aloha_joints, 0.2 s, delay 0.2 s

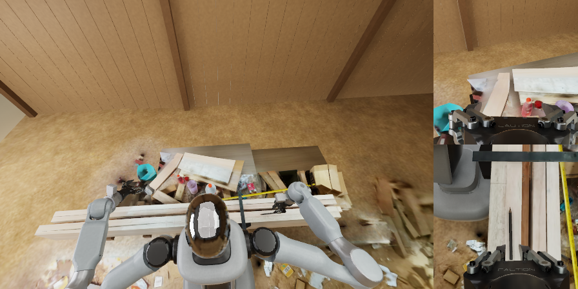R joints -148 19 109 123 9 -9 -78, 222 -386 274, -1 21 -98, 100 3 0, 24. L joints 130 -28 -104 -113 -66 35 30, 417 457 410, 75 -29 -59, -35 -94 1, 101. Camera -109 -35 1417, 62 -1 -78, -6 -100 -3
[2.275, -0.492, -1.819, -1.973, -1.148, 0.617, 0.526, 1.00, -2.591, 0.337, 1.905, 2.149, 0.148, -0.162, -1.368, 0.24]

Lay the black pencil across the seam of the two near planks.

[2.275, -0.492, -1.819, -1.973, -1.148, 0.617, 0.526, 1.00, -2.616, 0.301, 1.849, 2.171, 0.128, -0.195, -1.294, 0.23]
